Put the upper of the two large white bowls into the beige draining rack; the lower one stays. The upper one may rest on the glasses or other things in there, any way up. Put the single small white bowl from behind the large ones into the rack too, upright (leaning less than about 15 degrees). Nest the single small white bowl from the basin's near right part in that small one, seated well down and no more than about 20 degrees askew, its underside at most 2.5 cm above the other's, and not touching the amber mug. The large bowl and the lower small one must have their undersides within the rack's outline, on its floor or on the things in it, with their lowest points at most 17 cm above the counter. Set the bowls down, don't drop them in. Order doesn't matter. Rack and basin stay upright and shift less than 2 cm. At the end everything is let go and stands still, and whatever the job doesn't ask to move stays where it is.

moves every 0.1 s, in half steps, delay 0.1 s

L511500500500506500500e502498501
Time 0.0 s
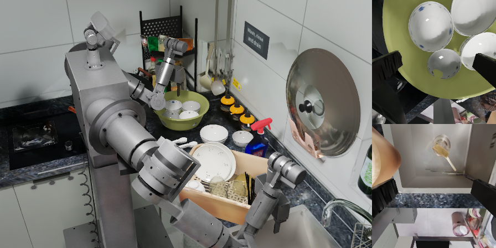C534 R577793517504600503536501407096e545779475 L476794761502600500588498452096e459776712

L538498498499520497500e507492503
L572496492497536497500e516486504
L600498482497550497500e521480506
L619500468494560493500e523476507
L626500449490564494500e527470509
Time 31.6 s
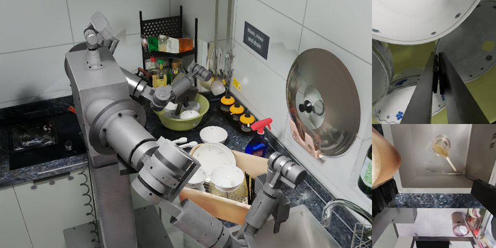C534 R577793517504600503536501407096e545779475 L485824753468594492432471433002e464769696

L498492499
L497484497
L497482497
L497482497
L499480497
L499480497e496506509
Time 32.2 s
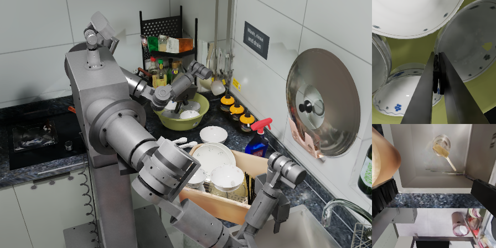C534 R577793517504600503536501407096e545779475 L484819752468594492432471433002e464768696

L498478499e497506514
L497476503
L500480500
L502478501
L502474501
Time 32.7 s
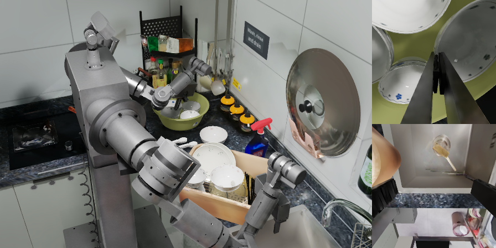C534 R577793517504600503536501407096e545779475 L484813752468594492432471433002e465768697

L502478501
L500478500e501502513
L500474500e501502513
L499480502
L500492500
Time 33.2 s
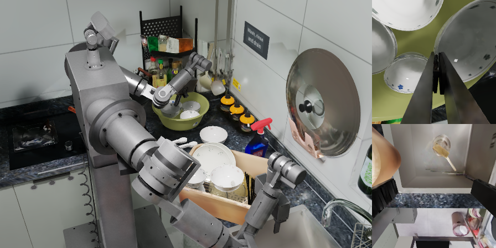C534 R577793517504600503536501407096e545779475 L484807752468594492432471433002e466767699

hold
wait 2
L506498500e503498503
L522492498500502496498e507492505
L543484494501502492498e511486504
L565474489502502490498e517480507
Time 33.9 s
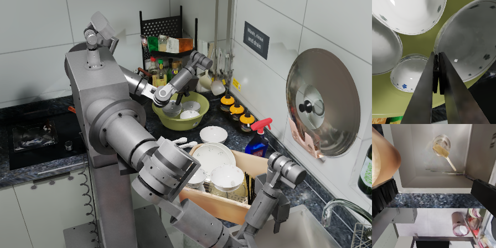C534 R577793517504600503536501407096e545779475 L489805751471595492430473434002e468765700

L580464485502504486498e520476510
L591456478502504484498e522470509
L598448471502504484498e526464510
L602438461500504483498e528460511
L601432452500504483498e527454513
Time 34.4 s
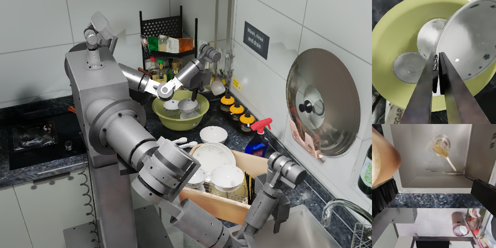C534 R577793517504600503536501407096e545779475 L515792743485599494424485436003e474756703

L598428445500504485498e529450514
L589424439500502489498e529444514
L576422434499500493498e529440514
L564422431e526438515
L551426432498496499497e524436514
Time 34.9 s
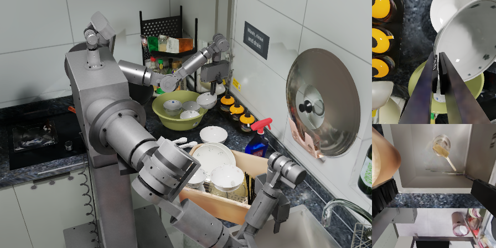C534 R577793517504600503536501407096e545779475 L538772725494600492422491438003e481741706

L537430435499494502497e522436511
L525434439500492504497e519436512
L512440444501488509497e515436510
L502446451500486511497e513434510
L498450458502484512497e510438508
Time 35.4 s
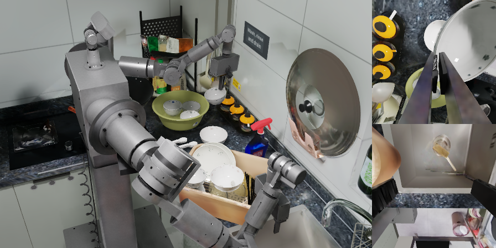C534 R577793517504600503536501407096e545779475 L544755708489599490430485431003e486723709

L491454464501482513497e508438507
L486456471501480513497e506442507
L486460477503478514497e503446508
L486466481502480512498e502452505
L486468488502482512498e500460504
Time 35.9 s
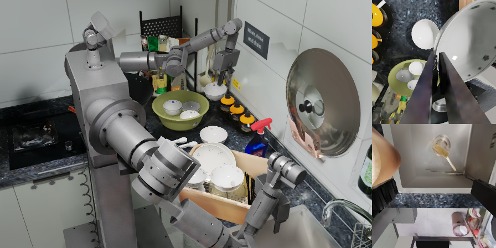C534 R577793517504600503536501407096e545779475 L540744699478597488446478418003e487709711

L487474488502484512498e499462504
L490478492501486507498e499474504
L491484494500490504498e499486502
L494492498501494503498e499492502
Le500496500
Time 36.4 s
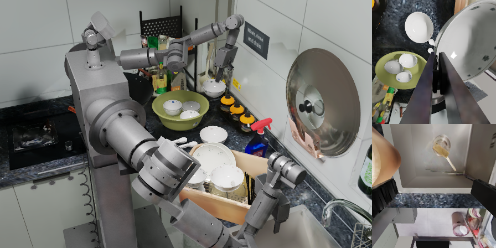C534 R577793517504600503536501407096e545779475 L537739697472595486457475413002e487702712

hold
hold
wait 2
L504500495501498498498e500500500
L513506484502494494498e500504496
L521514470504490491498e499512491
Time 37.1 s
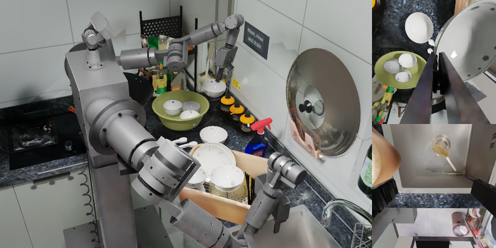C534 R577793517504600503536501407096e545779475 L539739696475596487459477412002e487703711

L528518451503486486498e498520488
L533524434504482484498e497524486
L532530416502480484498e497528481
L523534399500482483498e497536481
L513540382498482484498e496538479
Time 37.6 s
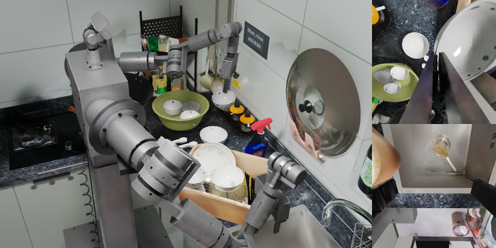C534 R577793517504600503536501407096e545779475 L547746674493599485472484405003e486709707

L497548367496484488498e493540475
L477556355495486491498e492540473
L455564350493488497498e491542475
L434572355490490503498e490542477
L415576362491490507498e489540478
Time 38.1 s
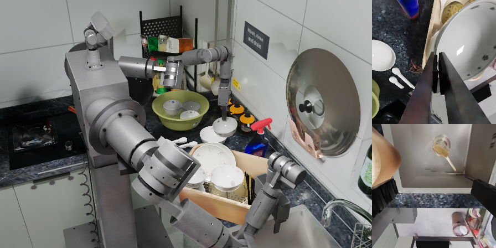C534 R577793517504600503536501407096e545779475 L538762634501597478486478403003e484719700

L400576373491492511498e488536476
L395572391494494515498e487532478
L398564411496496516498e489526478
L410552434497496514498e491524485
L432540455498496510498e493518491
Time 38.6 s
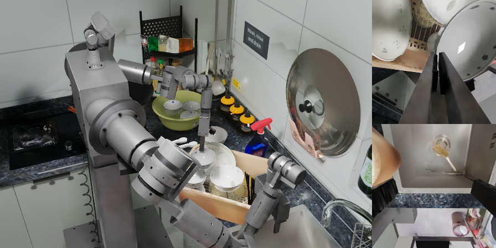C534 R577793517504600503536501407096e545779475 L511780605490595471495471405003e482727695

L458524476e496510494
L485508494e499504497
hold
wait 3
L500512500499500502498
L499524502497498503498
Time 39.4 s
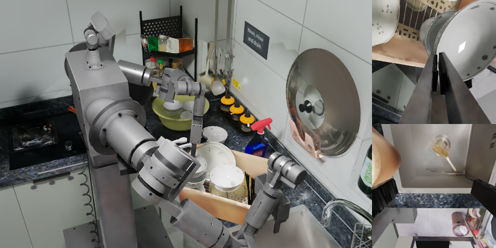C534 R577793517504600503536501407096e545779475 L506784602488595471497470405003e481730694

L499518502
L499518502
L499526502e502504512
L499518502499500502498e504498512
L503514503
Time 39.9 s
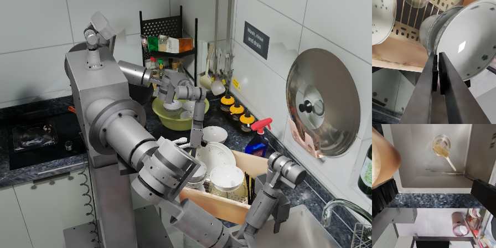C534 R577793517504600503536501407096e545779475 L506789603487594469498469405003e480733696

L502520501
L499520502
L499518502
L500512500
L500510500
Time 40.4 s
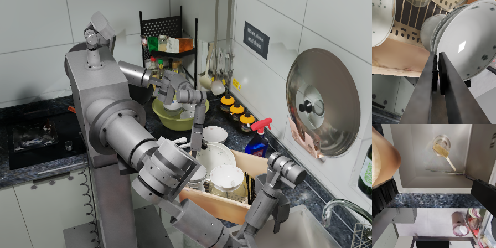C534 R577793517504600503536501407096e545779475 L506794603487594469498469405003e480734697

L500510500e505492509
L500506500500500500524e505490509
L501500503501500498524
L499500502500500500506
hold
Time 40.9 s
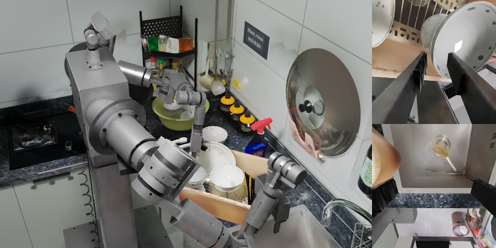C534 R577793517504600503536501407096e545779475 L506795603487594469498468405026e480733697

hold
hold
L501492503
L502484505
L504482506
L504482506
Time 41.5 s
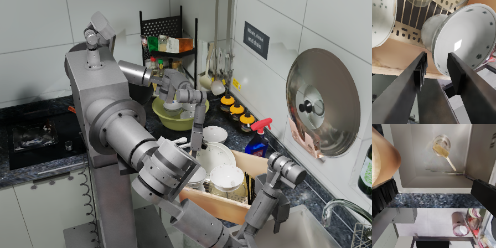C534 R577793517504600503536501407096e545779475 L506793604487594469498468405026e481732698

L502482505
L502482505
L503484503
L502488501e506480507
L500494500e506484507
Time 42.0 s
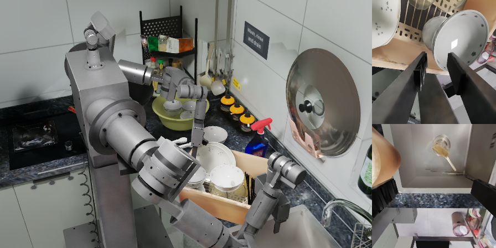C534 R577793517504600503536501407096e545779475 L506788605487594469498468405026e482729699

hold
hold
hold
L506466502e507472505
L510392506e519410507
L505340509e518366509
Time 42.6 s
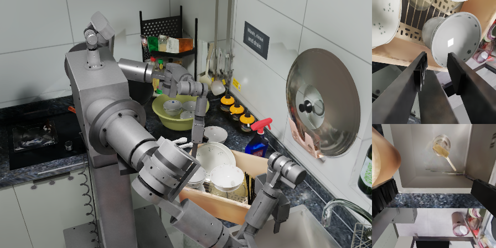C534 R577793517504600503536501407096e545779475 L507777605486594469498468405026e483721700

L501370507e510390508
L503446503e501454503
L502490501
hold
hold
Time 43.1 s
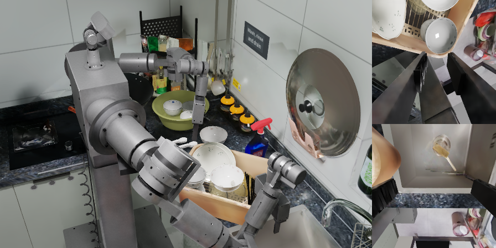C534 R577793517504600503536501407096e545779475 L507761606487594469498468405026e485705701

hold
hold
hold
hold
hold
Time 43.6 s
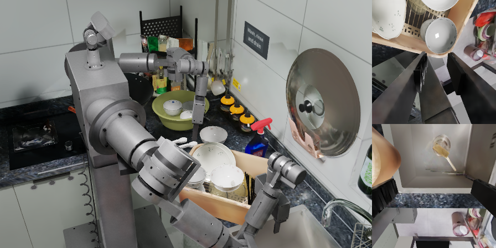C534 R577793517504600503536501407096e545779475 L507761606487594469498468405026e485705701

hold
hold
hold
hold
hold
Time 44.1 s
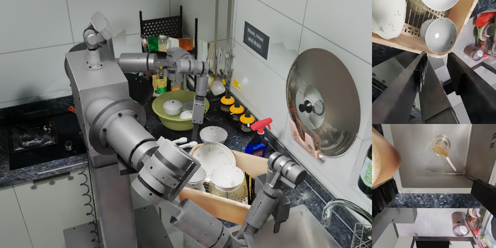C534 R577793517504600503536501407096e545779475 L507761606487594469498468405026e485705701

done
